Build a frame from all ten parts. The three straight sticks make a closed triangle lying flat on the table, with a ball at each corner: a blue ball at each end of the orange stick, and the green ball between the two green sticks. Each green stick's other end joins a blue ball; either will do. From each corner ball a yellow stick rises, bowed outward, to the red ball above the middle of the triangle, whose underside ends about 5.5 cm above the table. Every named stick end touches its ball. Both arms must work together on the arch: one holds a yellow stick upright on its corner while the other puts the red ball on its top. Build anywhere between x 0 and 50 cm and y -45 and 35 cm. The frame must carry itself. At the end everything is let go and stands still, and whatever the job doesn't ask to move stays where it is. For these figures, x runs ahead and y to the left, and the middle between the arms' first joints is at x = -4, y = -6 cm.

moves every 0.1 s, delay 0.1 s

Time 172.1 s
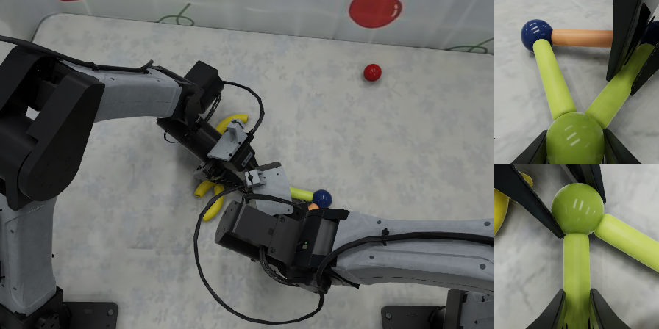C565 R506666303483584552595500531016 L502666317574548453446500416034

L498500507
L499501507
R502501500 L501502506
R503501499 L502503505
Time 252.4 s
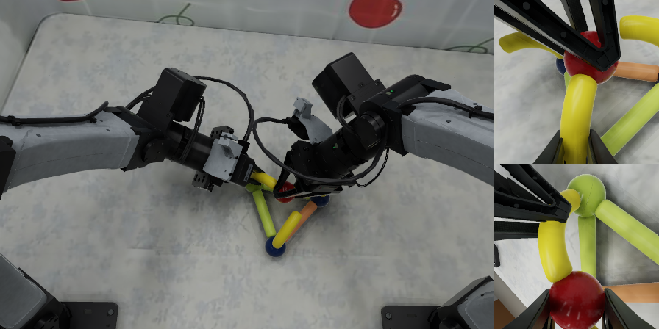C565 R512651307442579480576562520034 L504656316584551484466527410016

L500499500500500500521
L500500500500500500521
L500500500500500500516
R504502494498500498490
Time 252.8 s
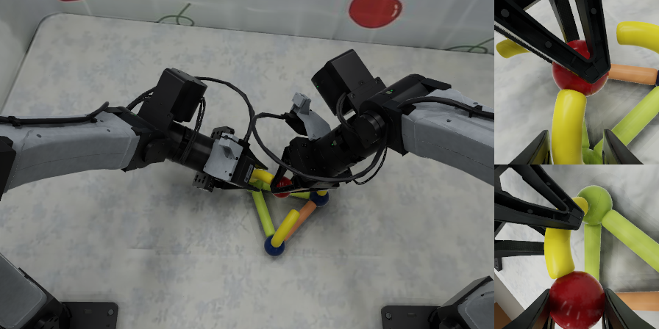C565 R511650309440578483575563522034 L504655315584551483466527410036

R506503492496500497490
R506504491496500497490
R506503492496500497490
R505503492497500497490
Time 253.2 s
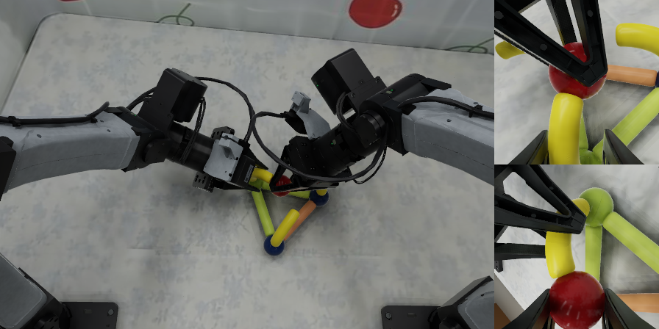C565 R511650309440578483575563522034 L504655315584551483465527410036

R504503493497500498490 L491495503
R503502495 L482490504
R502501497 L472482506500499500500
R502501498 L465473508501498499500
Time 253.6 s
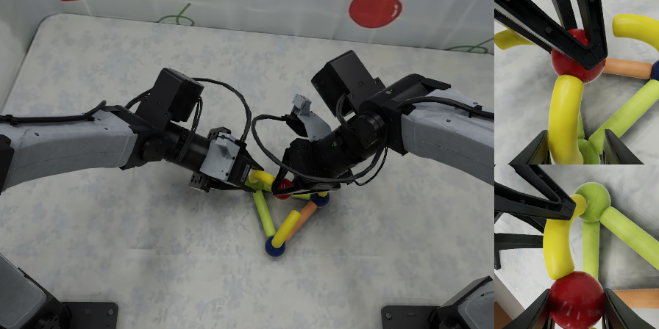C565 R512650308441579482576562521034 L501656316584552482466524409036

L474472503498492498500
L483478496495487498500
L493487487491483498500
L497494486489479498500
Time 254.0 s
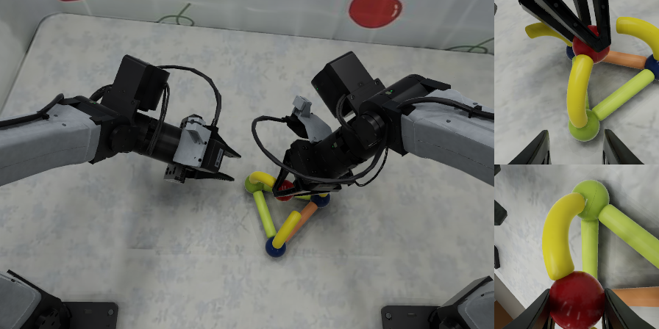C565 R512651307442579481576561520034 L492649316586550490477520405036

L504495488490476499500
L508494489491474499500
L512493490492473498500
L513494490492471498500
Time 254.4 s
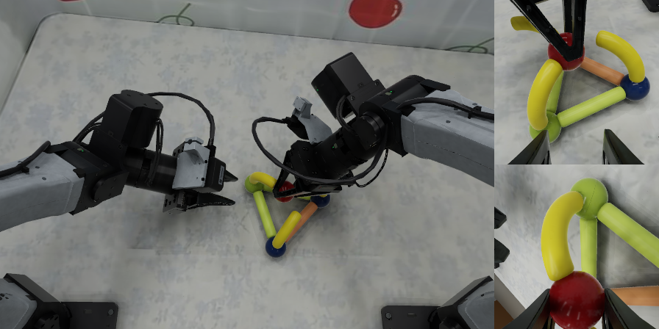C565 R512651307442579481576561520034 L493650307586551497492508401036

L514495490492469497500
L515495490492468497500
L515494491493466496500
L513493495493467496500
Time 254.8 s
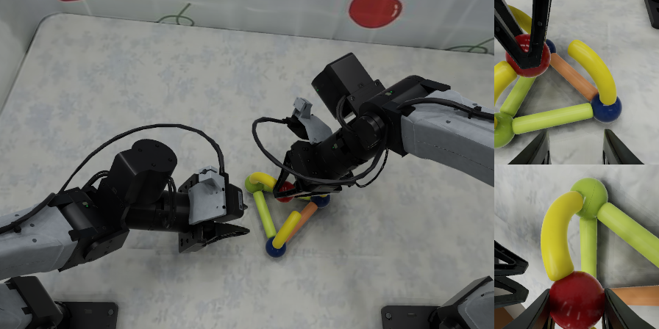C565 R512651307442579481576561520034 L498653296584554508512497401036

L508492504496471495500
L505491508497472495500
L503491508498474495500
L504491503498478495500
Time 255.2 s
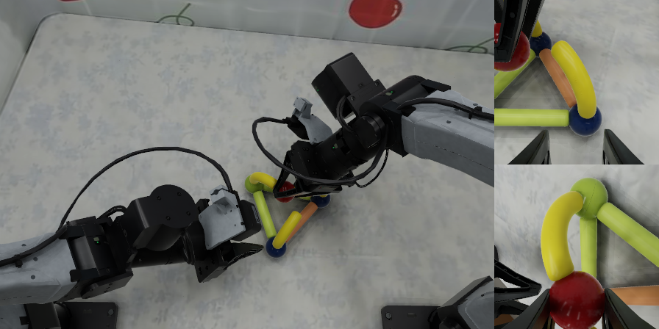C565 R512651307442579481576561520034 L502654289580556522533489406036

L503490505499480495500
L501490509500483495500
L501490509500485495500
L501490507500486496500
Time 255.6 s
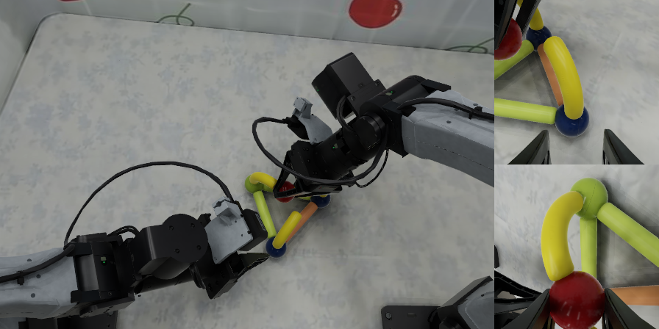C565 R512651307442579481576561520034 L503654287577557528543486411036

L503491504500487496500
L503491503500487496500
L504490505500487496500
L503490508501489497500
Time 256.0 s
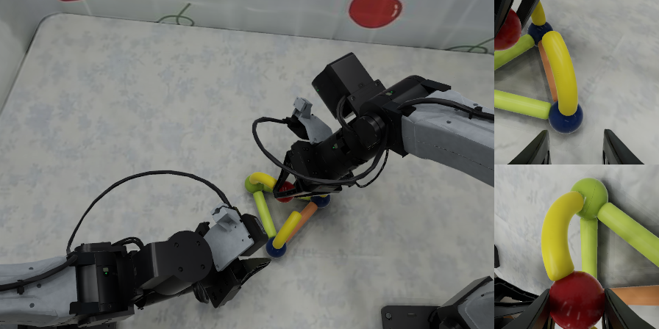C565 R512651307442579481576562520034 L503654285576557532549483415036

L502490510502491497500
L501491511503493497500
L502491509503494497500
L502491509503495497500
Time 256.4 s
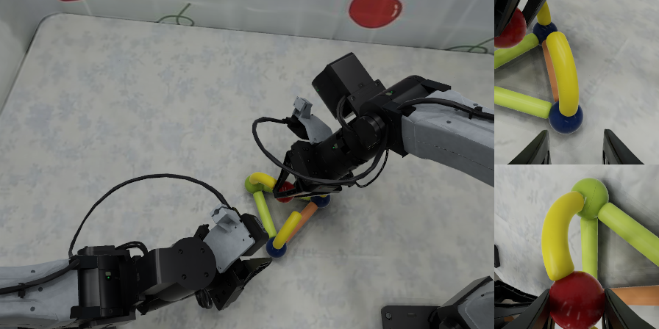C565 R512651307441579480576562520034 L504654285574557535553482417036

L502491508503495498500
L503491507503496498500
L503493505502497498500
L501497503
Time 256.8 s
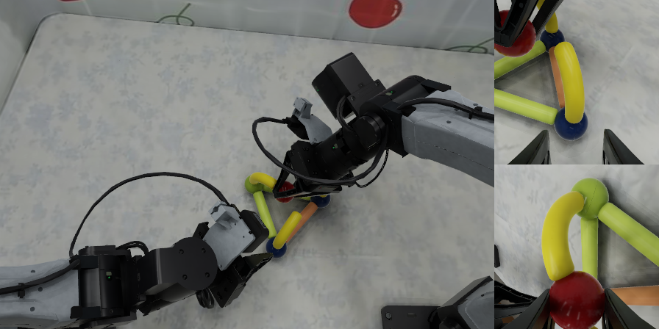C565 R512651307441579480576562520034 L504652287574555539556483419036

hold
hold
hold
hold
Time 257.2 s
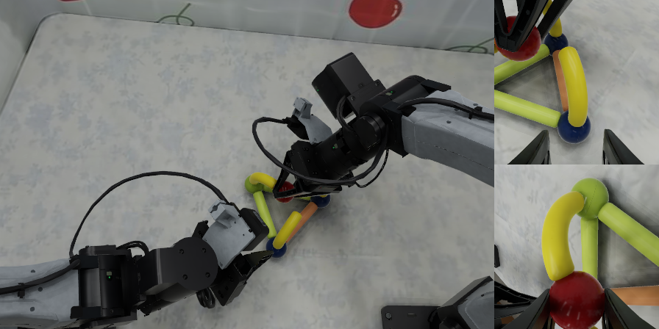C565 R512651307441579480576562520034 L504652287573555540557483419036

L507503502500500499500
L512507505501499498500
L511506505
L513502506501499496500
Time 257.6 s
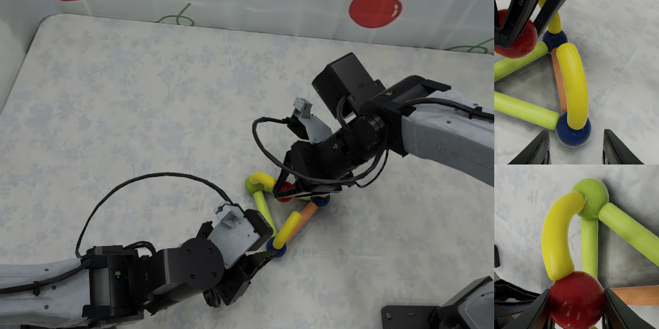C565 R512651307441579480576562520034 L506656288572557540557484419036

L514497507501499495500
L515499507501499495500
L510498505501499496500
L508497505501499497500
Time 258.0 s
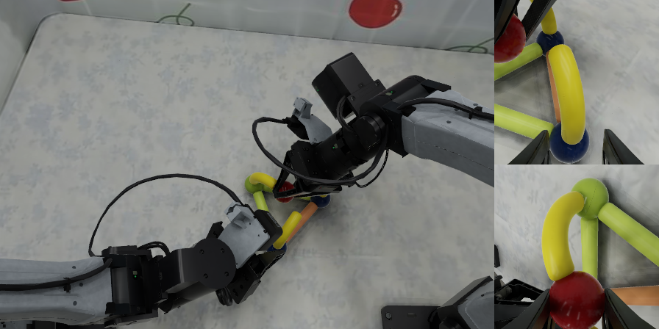C565 R512651307441579480576562520034 L509657288573555540557483419036

L508497506501499497500
L509500507
L506501506
L506500506
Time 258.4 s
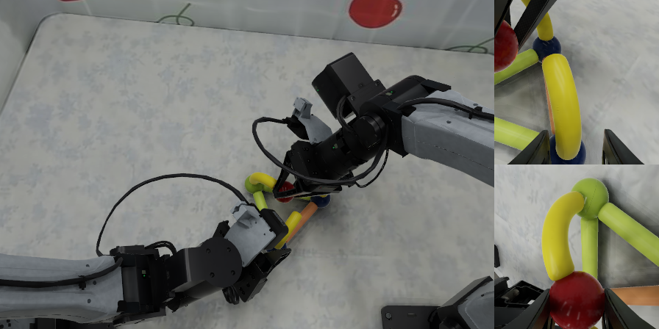C565 R512651307441579480576562520034 L511658290574553541557483420036

L506500506
L505500506
L502500504
L501498502
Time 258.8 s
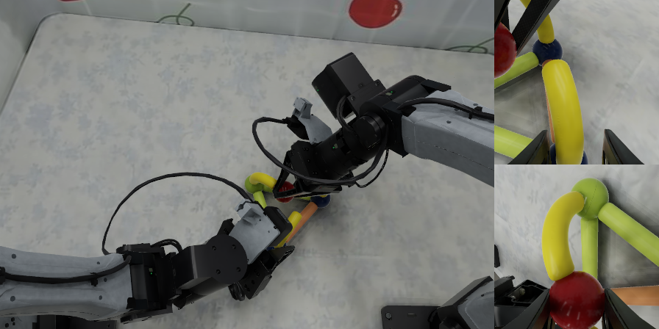C565 R512651307441579480576562520034 L513658290574553542557482420036

L501498502
L501498502
L501498502
L501499501
hold
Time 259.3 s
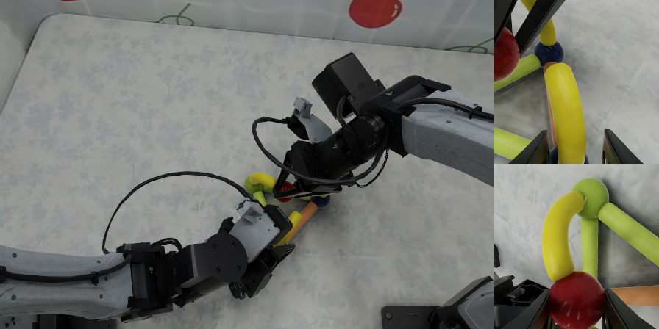C565 R512651307441579480576562520034 L513658291574552542558482420036

hold
hold
R500500499 L496506499499500504471
R501500498499500499490 L492512499499500507471
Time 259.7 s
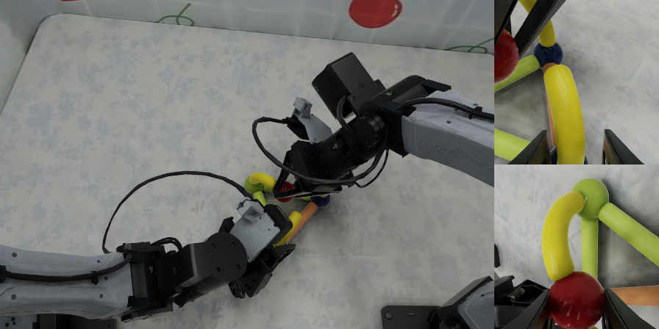C565 R512651307441579480576562520034 L513658291574552542557482420021

R500499499 L495501500499500504486
R500498500500501499490 L497493501500499501492
R500496501 L498487502500499499492
R500496502 L499484502501498498492
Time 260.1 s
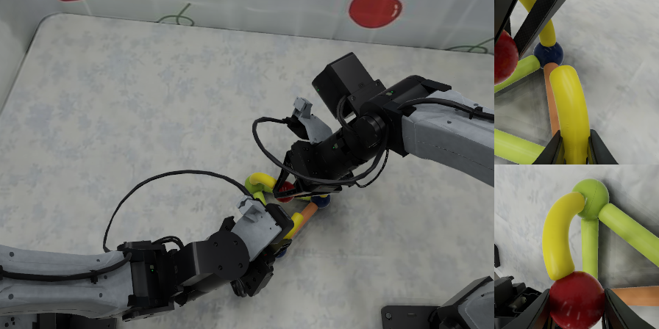C565 R512651307441579481576562521034 L513658291574553541558482420016

R500497501 L499485504501496497490
R500498501 L498488506501493496490
R500498501 L496492506501491496490
R500498501 L495492506501488495490
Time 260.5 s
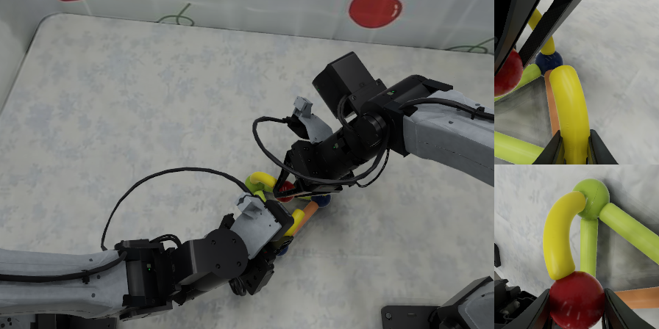C565 R512650307441579481576562521034 L513655292574551544559481422016

R500498500 L495493505502487494490
L495494504502486493490
L493496503501486494490
L491500503501486494490
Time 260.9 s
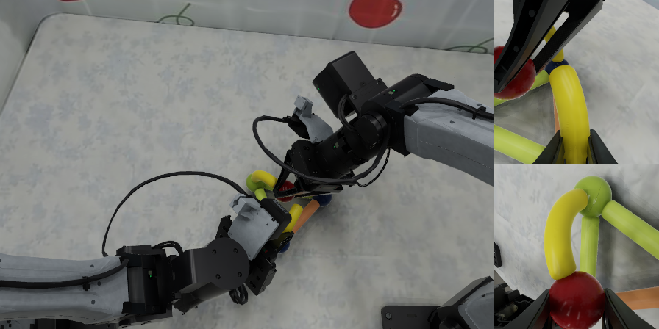C565 R512650307441579481576562520034 L513652293572547550565480426016

L490502503500486495490
L489505503501486495490
L488505503501486496490
L487505503501485496490
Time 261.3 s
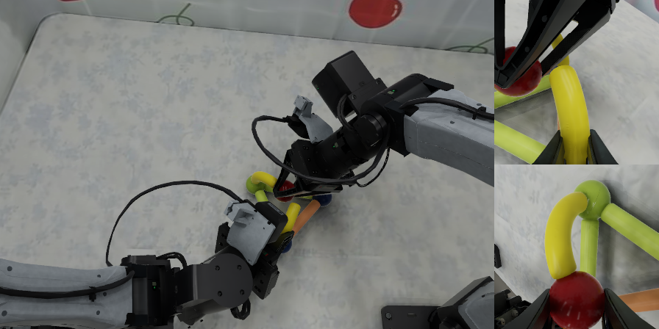C565 R512650307442579481577561520034 L513652292569542559571476434016

L487505503500486496490
L487505503500486496490
L489506501501488497490
L490507499501490498490
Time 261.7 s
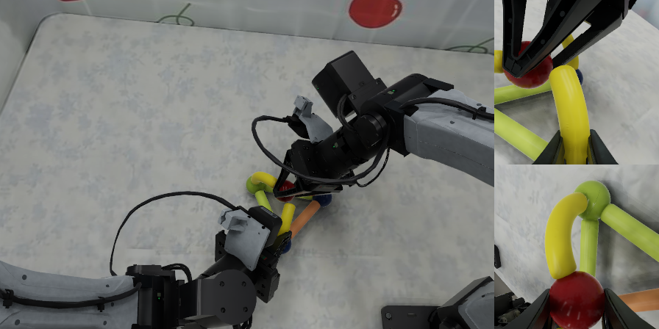C565 R512650307442579481577561520034 L512652292565540565575474440016

L492507499501492499490
L493505499501494499490
L494503500500495500490
L494503501500496500490
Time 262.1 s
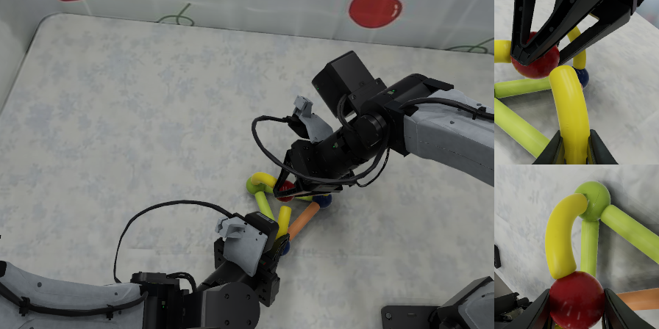C565 R512650307442579481577561520034 L511653291562538568578473444016

L494503501500497500490
L495503501501497501490
L495503501501497501490
L495503501
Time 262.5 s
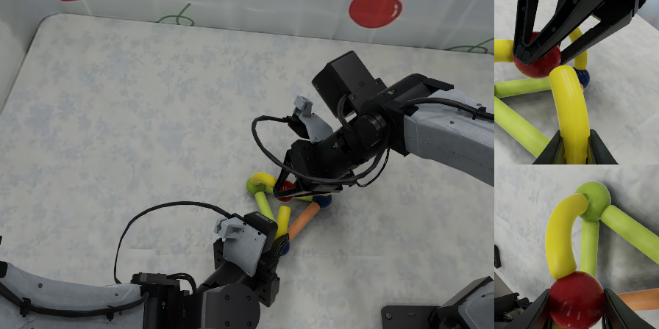C565 R512650307442579481577561520034 L511653291562538569579472445016

L496503501
L496503501
L497503500
L497503500
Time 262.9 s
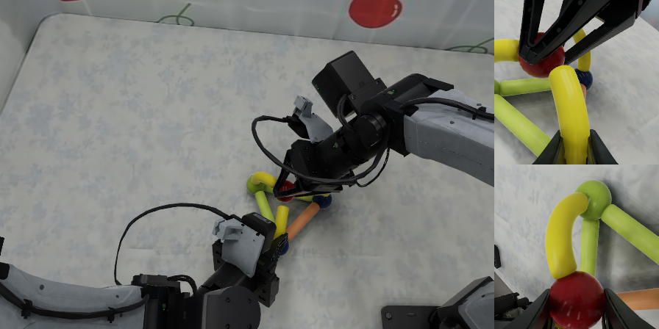C565 R512650307442579481577561520034 L511653291561537570579472446016

L498503500
L498503500
L498503500
L498503500
L498503500
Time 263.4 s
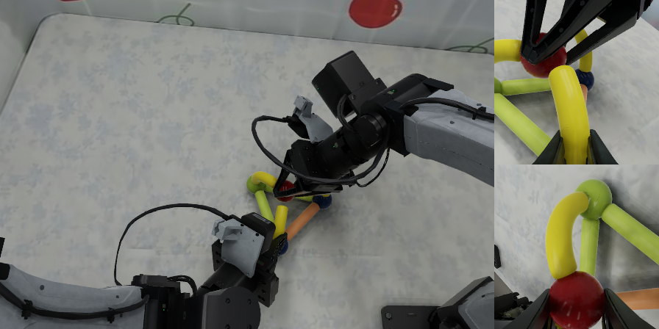C565 R512650307442579481577561520034 L510653292560537570580473446016

L499502499
hold
hold
hold
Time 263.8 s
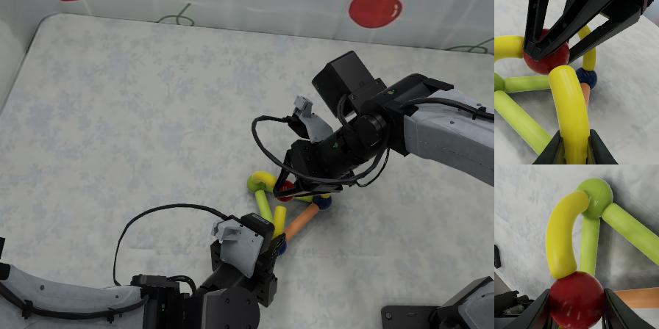C565 R512650307442579481577561520034 L510654292560538570580473446016

hold
R499500499 L501501500
L500503500
R500501498 L500505500
R500502497 L501505500
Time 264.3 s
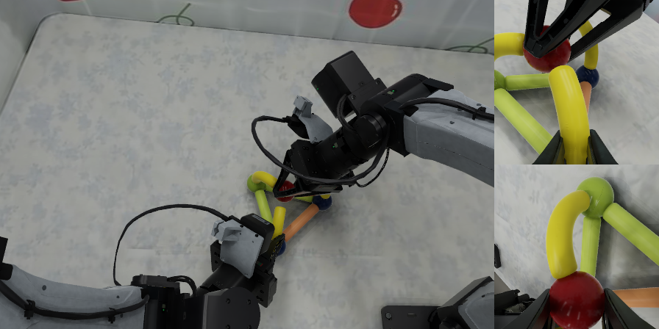C565 R512650307442579481577561520034 L509655292559539570580474446016

R500502497 L502502500
R501503496 L503500500500501497490
R501504496 L504497500500501496490
R502505496 L504496500500501497490
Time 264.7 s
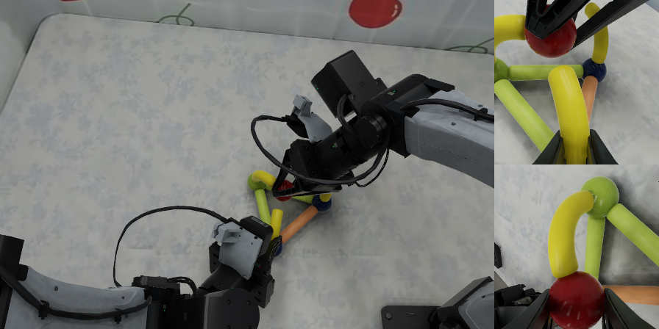C565 R512649307441579482576561521034 L509657292559540570581476446016

R502505496 L504496499500502497490
R502505496 L504496499500502497490
R502505496 L504496499500502497490
R502504496 L505496499
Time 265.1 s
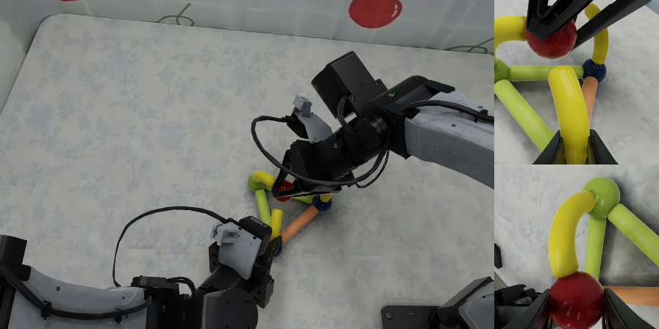C565 R512649307441579482576561521034 L509657291559539570580475446016

R502503497 L505496499
L504497499
L503497499
L502498499
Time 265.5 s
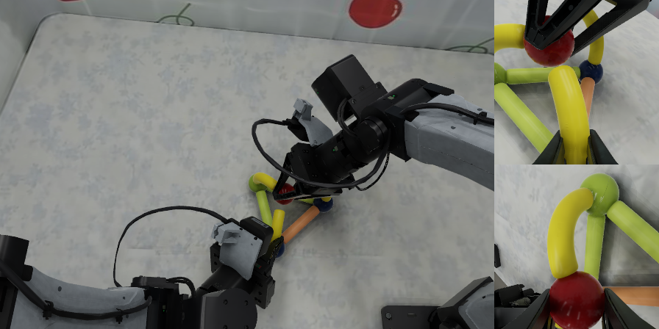C565 R512650306442579481576561520034 L510657291561538570579474445016

hold
hold
hold
hold
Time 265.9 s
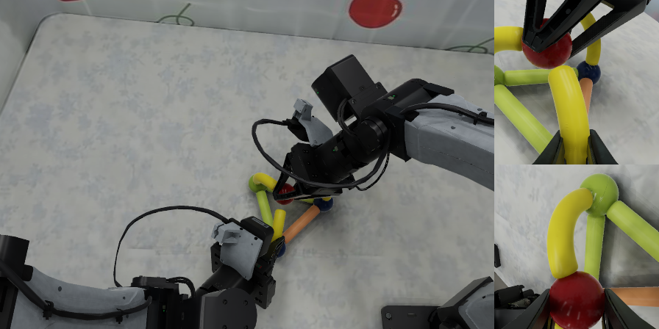C565 R512650306442579481577561520034 L510657291561538569579474445016

R500501498
R500501496
R500500496
R499499497
R499498500
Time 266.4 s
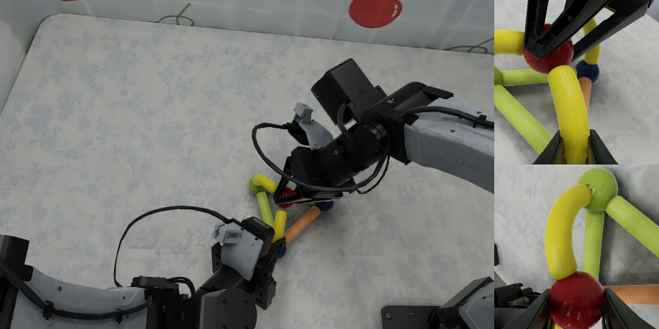C565 R512651305442579480577561519034 L510657291562538569578473444016

hold
R499499501
hold
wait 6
R501500500
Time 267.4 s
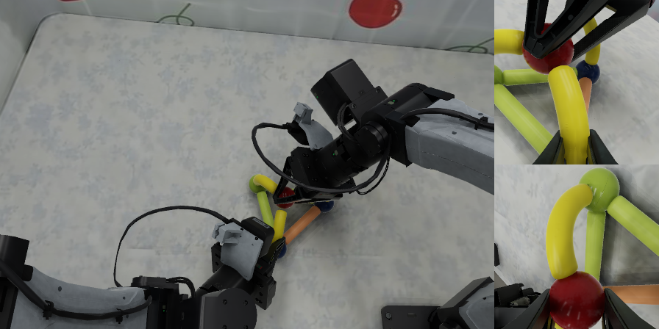C565 R512650305442579481577561520034 L510657291562538569579473444016

R500500498
R500501495
R500501494
R499501493
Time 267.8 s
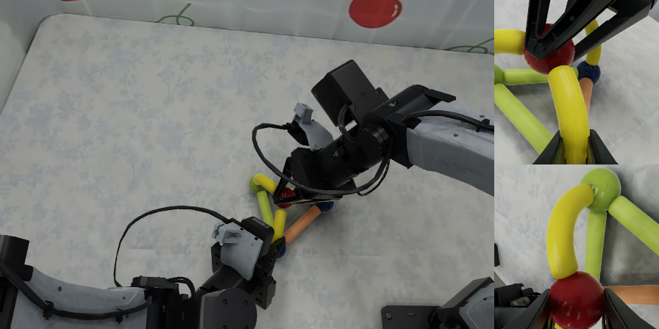C565 R512650304442579482576561521034 L510657291562538569579473444016

R499501494
R500501495
R500501495
R500501495
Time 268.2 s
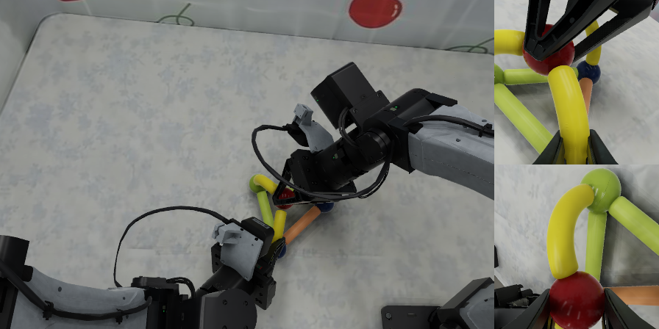C565 R512650304442579483577561521034 L510657291562538569579474444016

R500501495
R500501495
R500501495
R500500496
R500500496
R500500497
R500500497
R500500497
R500500497
R500500497
R500500497
R500500497
R500500497
R500500498
R500500498
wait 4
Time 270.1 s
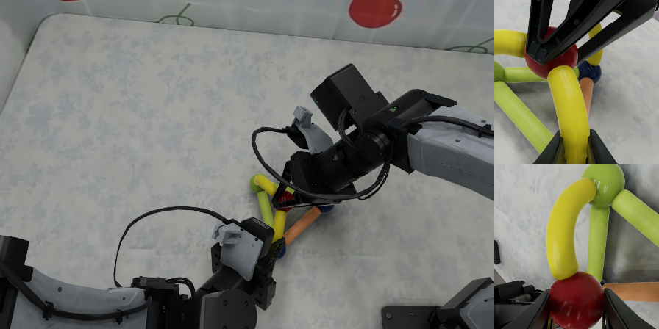C565 R512650303441579481576561520034 L510657291562538569579474444016

hold
R501501504
R501501507
R501501507
R502501508
R502501509
R502501508
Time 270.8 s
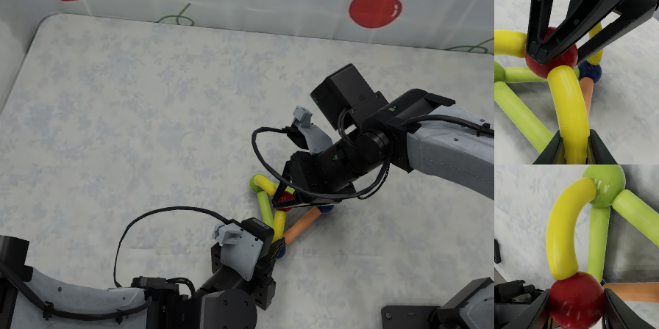C565 R512650303441578480576562520034 L510657291562538569579474444016

R502501508
R502501508
R502500508
R502500508
R502501507
R501501506
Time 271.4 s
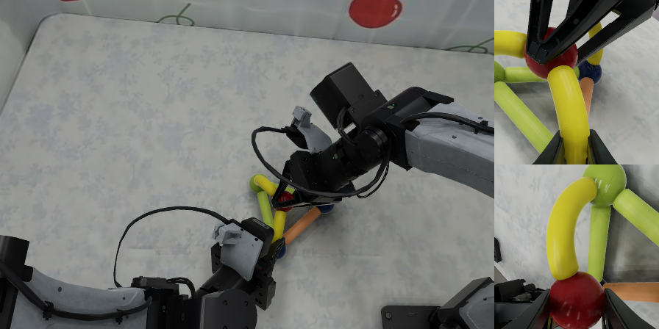C565 R512650303441578479576562520034 L510657291561538569579474444016

R501500506
R501500505
R501500505
R501501505
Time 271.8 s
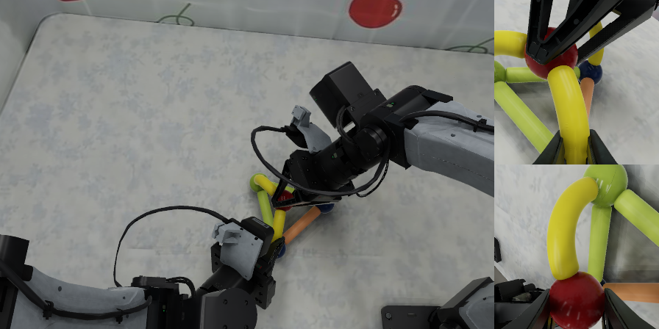C565 R512651303441578480576562520034 L510657291561538569579474445016

R501501504
R501501504
R501501504
R501501504
R501500504
R501500504
R501500503
R501500503
R500500502
R500500502
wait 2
R500502502501500500516 L500502499500500500521
R500505501501500500516 L500504499500500500521
R500504501501500501512 L501504499500500501516
R496502497499498503500 L500506498
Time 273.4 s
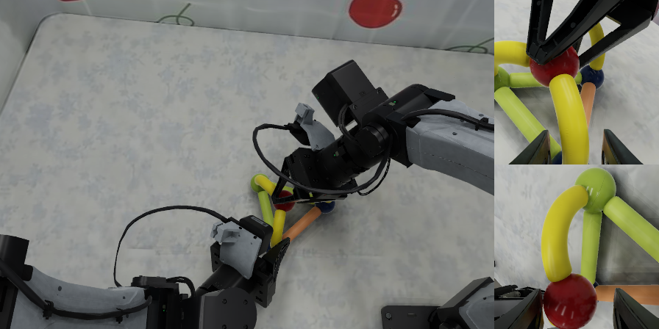C565 R513651305443581483578559520049 L510656292561536571579473446036

R501494496498498503500 L494504490
R507486497498498503500 L487500483499502502500
R512479497501499502500 L483499480494502500500
R514472497504500502500 L479503483490501499500
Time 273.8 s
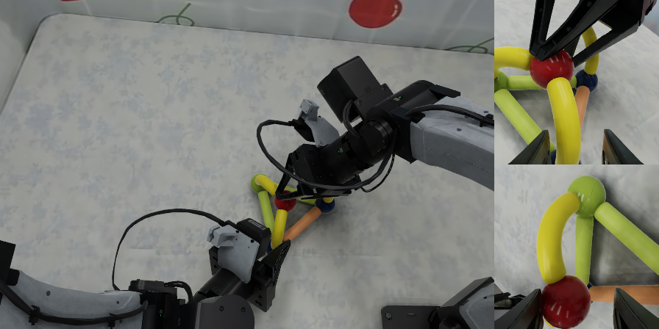C565 R515651307444581484579558520049 L509652289562534570578470445036

R515475494510503500495 L480510492485499498500
R515481493515505499495 L483515497481499497500
R517492492517508497488 L487517501478500495511
R520503491517510496491 L490517504476502494511
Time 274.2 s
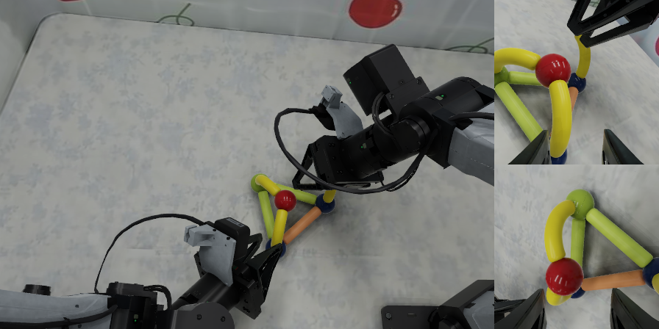C565 R523643308446584501582553524041 L506647287566535567574451453041

R520508494518510496493 L492517507475503493511
R519508496520511496500 L495516507475504493505
R518507499520510497500 L497516506475505493500
R515506500519510498500 L499516504476506494500
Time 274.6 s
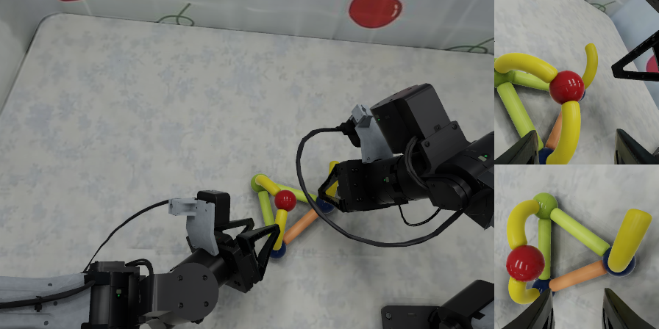C565 R530646305452586520587543524034 L504645293568537563567434466051

R511505502515508499500 L500517499480507496500
R507504502512506500500 L500516497481507496500
R504503502510505501500 L501515495482507497500
R502503500509504501500 L500513497483506497500
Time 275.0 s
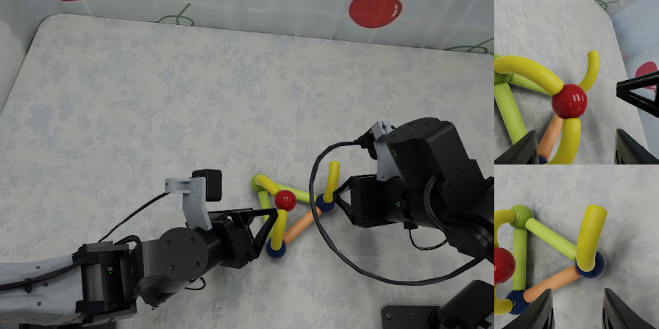C565 R536648305459583537591535523034 L504645298572540557560423478051

R501502499508503502500 L500512496485506497500
R500501499507503502500 L501511496485505497500
R500502499507502502500 L501509496485505496500
R500502498506502502500 L501508497485505496500
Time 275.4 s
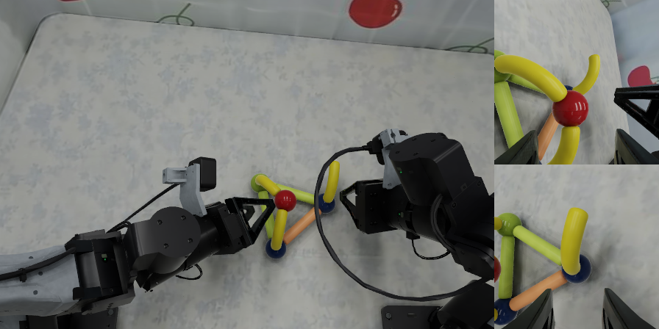C565 R539648306463581545593530522034 L503645300575541552554417487051

R498502498504501503500 L502508495488505498500
R496501499503500504500 L503509492492505500500
R493501499501499504500 L504509490494506501500
R492502498501499504500 L503508491495505501500
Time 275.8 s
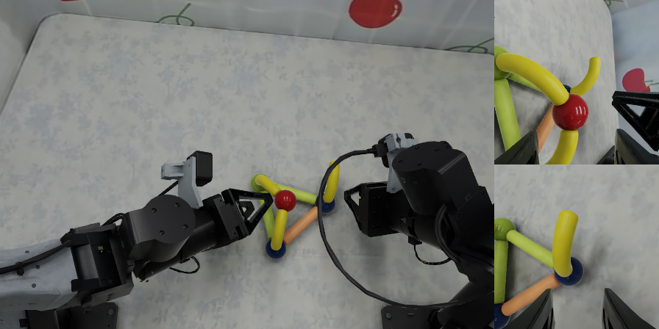C565 R540648306465579550594528521034 L503644301577541549550414494051

R492502497501498504500 L502508492496505502500
R492502497500498504500 L502508493496504502500
R493501498500498504500 L501508494497504502500
R494499499500499503500 L501507496498502502500
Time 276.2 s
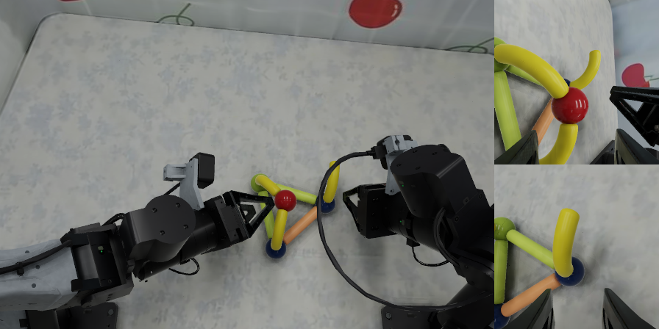C565 R540649306464579550593529521034 L503645300578542546550414494051

R495499498500498503500 L500505498
R497500498 L499505500
R499500498 L500504500
L500503501
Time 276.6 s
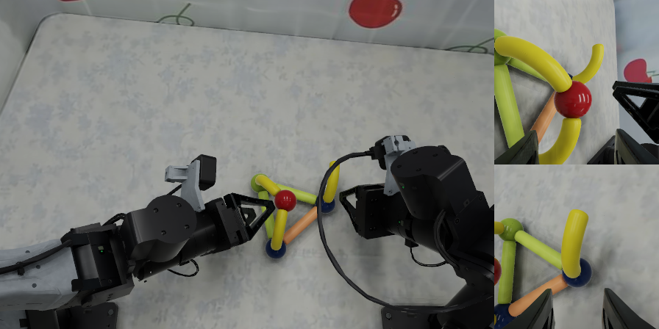C565 R538648305461577550592532522034 L503646299578544544551414495051

hold
hold
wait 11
R496506506501503500500 L505501503495503499500
R492511512503505501500 L509503507490507499500
